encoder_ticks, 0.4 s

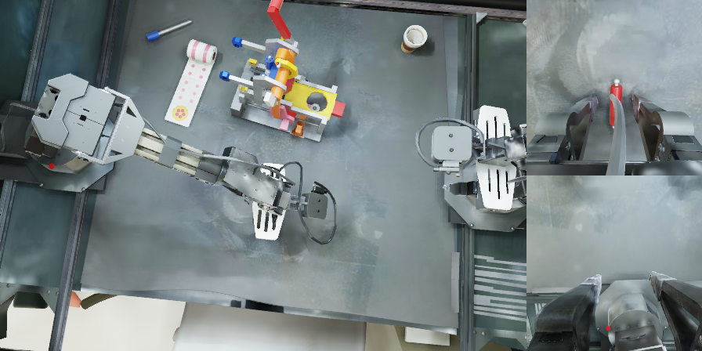R joints 11 -42 32 -2 84 12, -32 -280 246, -1 25 -97, 100 2 -1, 48. L joints -11 31 -2 0 61 -12, -94 24 12, 0 1 -100, 100 -1 0, 39. Camera -196 22 919, 19 1 -98, 9 -100 1
2174,1567,2414,2025,3008,2179,48,1921,2396,2028,2046,2747,1911,39

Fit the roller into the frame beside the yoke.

2170,1578,2415,2028,3011,2175,49,1921,2396,2028,2046,2747,1911,0
